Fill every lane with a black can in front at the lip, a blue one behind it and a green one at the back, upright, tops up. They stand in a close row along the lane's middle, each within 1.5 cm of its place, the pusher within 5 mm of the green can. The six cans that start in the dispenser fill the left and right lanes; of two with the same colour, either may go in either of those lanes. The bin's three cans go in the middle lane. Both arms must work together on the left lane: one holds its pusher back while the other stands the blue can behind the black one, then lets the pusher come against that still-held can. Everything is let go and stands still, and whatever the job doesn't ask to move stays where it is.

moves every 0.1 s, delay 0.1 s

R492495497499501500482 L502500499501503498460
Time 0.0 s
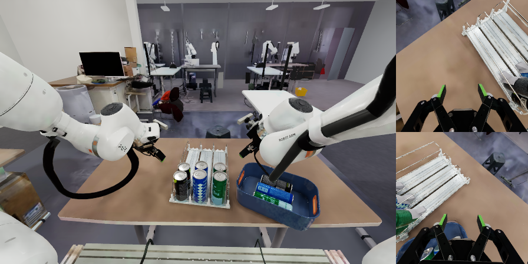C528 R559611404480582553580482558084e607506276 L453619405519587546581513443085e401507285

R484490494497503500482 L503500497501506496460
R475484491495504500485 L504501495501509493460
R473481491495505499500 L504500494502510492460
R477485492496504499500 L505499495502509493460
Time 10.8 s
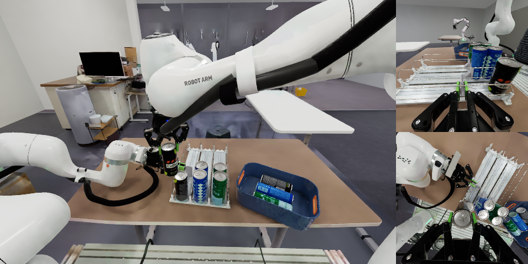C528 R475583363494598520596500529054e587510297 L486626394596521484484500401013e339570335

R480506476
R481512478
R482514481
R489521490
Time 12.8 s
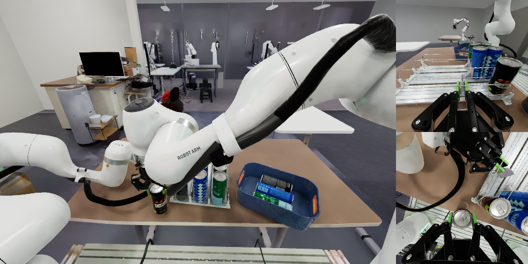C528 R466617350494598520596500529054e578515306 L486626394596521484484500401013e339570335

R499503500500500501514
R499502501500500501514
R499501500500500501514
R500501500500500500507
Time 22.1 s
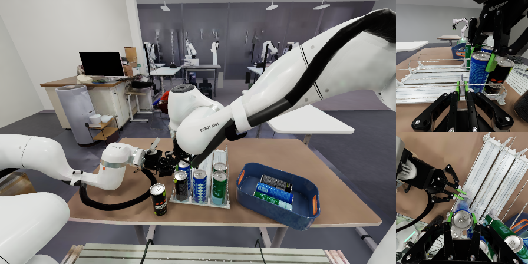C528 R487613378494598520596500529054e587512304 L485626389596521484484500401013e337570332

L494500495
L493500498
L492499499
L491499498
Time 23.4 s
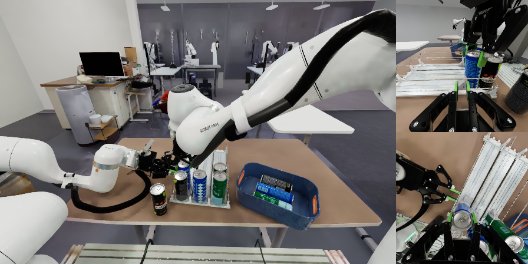C528 R487613378494598520596500529054e587512304 L479626387597521485484500401021e334568326

hold
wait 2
R502499501 L501500498
R504497501 L501499497
R506497501 L501499498
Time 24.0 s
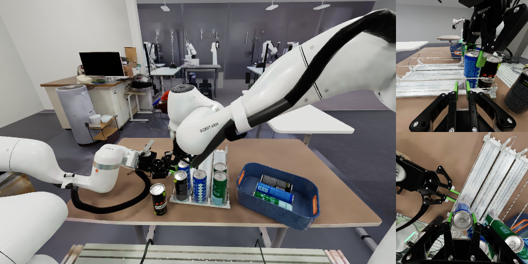C528 R487613378494598520596500529054e587512304 L479626386596521484484499401021e334568326

R509497500
R508498500 L503499500
R506498500 L506499499
R504497500 L507499499
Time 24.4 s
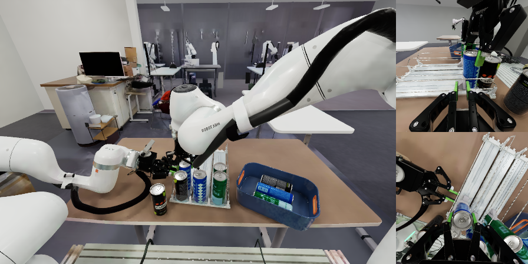C528 R488613378493598520596501529054e587511303 L480626386596521484484500401021e334568326

R504497500 L508499500
R504497500 L507499500
R504497500 L506499500
R503498501 L504499501500499499480
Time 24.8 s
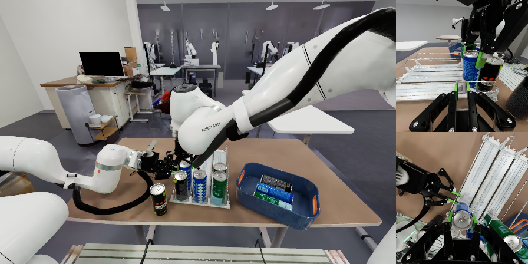C528 R489613378493598520596501529054e587511303 L483626385596522484483500401021e335569328

R502499501 L502499501500499499480
L501499500500499499482
R499499499 L500499501500499499491
R498500498 L500499502
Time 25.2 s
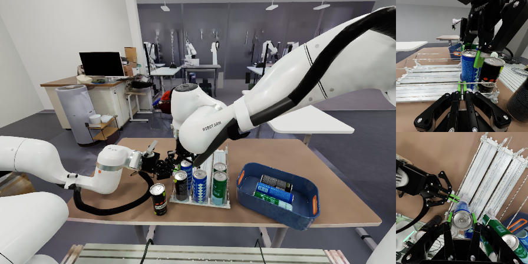C528 R490613378494598520596500529054e588511303 L483626385596521484484500401005e335569328

R498500498
hold
hold
hold
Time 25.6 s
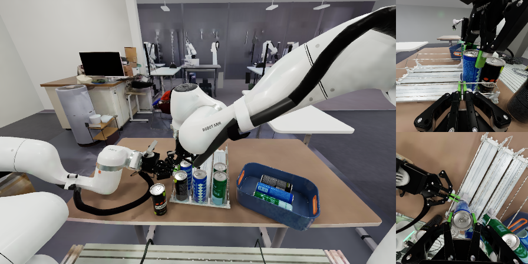C528 R489613378494598520596500529054e588511302 L483626385597521485484500401005e335570328

hold
L502499507500500500514
L504499514500500500508
R497500500 L507499520500501500507
R494501501 L510501521
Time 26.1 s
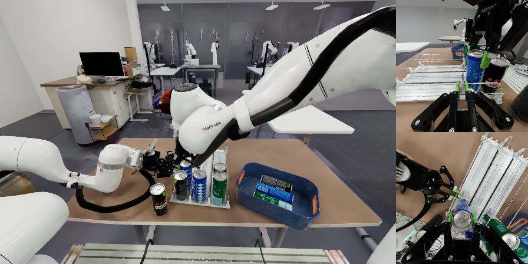C528 R489613378494598520596500529054e588511303 L484626389597520485485500401013e336570330

R494502501 L509502523
R496503501 L507503524
R499502500500500500514 L505503524
R500501500500500500514 L505503525
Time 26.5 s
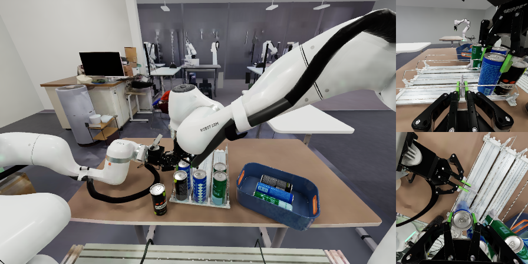C528 R487613378493598520596501529054e587512304 L487626399597520485484500401013e340571337

R500501500500500500514 L504503520
R500501500500500500507 L503503514
R501491500 L502503505
R501481500 L501503500
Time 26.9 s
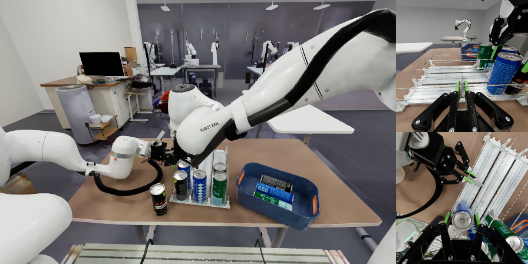C528 R487613378493598520596501529068e587512304 L488626406597520485484500401013e344572341

R509470498 L501503498
R516469496 L501503498
R515479497 L501503498
R522493496 L501503498
